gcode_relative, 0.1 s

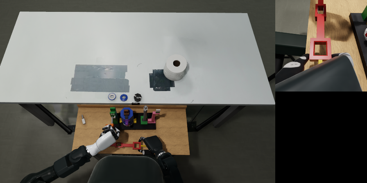R 311 -35 -24, 1 76 -65, 100 2 4, 39, tips -16 83 195, -9 137 187, -19 101 133, -40 110 125, -61 122 120. L 367 111 113, 73 -10 -68, 6 -98 20, 17, tips 60 102 162, 52 153 157, 50 112 118, 72 114 107, 94 120 97. Camera 77 -37 1145, 44 2 -90, 5 -100 0

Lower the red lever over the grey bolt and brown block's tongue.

T1 G91 G1 X-1.5 Y-2.2 Z12.1 A1.7 B-1.6 C2.7 S20.4
T2 G91 G1 X0.0 Y0.0 Z0.0 A0.0 B0.0 C0.0 S0.0
